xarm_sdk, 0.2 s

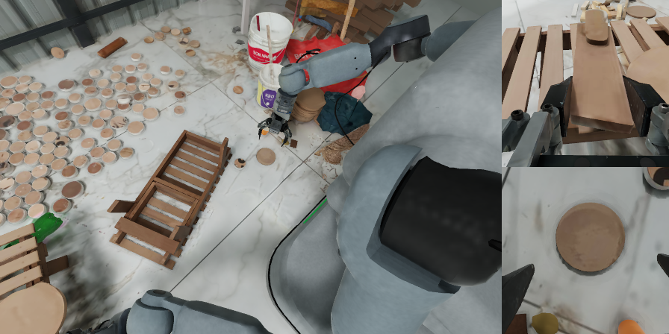R 356 -141 83, -15 27 -95, 87 50 0, 101. L 234 777 226, 33 87 -37, 93 -36 0, 42. Camera 84 395 933, 25 -40 -88, -69 -71 13
right.set_servo_cartesian([356.4, -141.1, 82.7, 179.8, -18.0, 119.8])
right.set_gripper_position(848)
left.set_servo_cartesian([233.8, 776.6, 225.6, -179.8, -68.1, 68.9])
left.set_gripper_position(349)

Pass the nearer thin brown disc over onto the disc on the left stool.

right.set_servo_cartesian([354.8, -139.5, 73.2, 179.9, -17.9, 119.8])
right.set_gripper_position(849)
left.set_servo_cartesian([229.9, 786.4, 223.5, -179.7, -68.0, 68.8])
left.set_gripper_position(233)
